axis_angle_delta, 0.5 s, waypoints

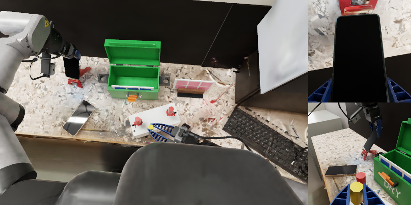R 214 29 242, 39 89 -22, 90 -42 -10, 16. L 505 401 144, 18 -3 -98, 19 98 0, 71. Camera 125 17 914, 26 2 -97, 8 -100 0

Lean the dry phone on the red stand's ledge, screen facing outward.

right position: 0.0 0.0 0.0; gripper: 0.0
left position: 0.0 0.0 0.0; gripper: 9.1
